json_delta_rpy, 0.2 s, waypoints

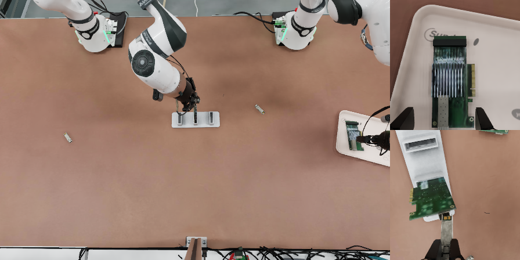R 444 8 211, -16 37 -91, -97 9 21, 13. L 574 727 86, -31 3 -95, 8 100 0, 66. Camera 862 25 1042, -33 -2 -94, 0 100 -2

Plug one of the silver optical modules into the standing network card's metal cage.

{"right": {"position": {"x": -1.3, "y": 1.7, "z": -3.5}, "rotation": {"roll": 0.9, "pitch": 0.1, "yaw": 0.5}, "grip": 0.00}, "left": {"position": {"x": 0.1, "y": -0.2, "z": -0.1}, "rotation": {"roll": 0.0, "pitch": 0.0, "yaw": 0.1}, "grip": 0.75}}
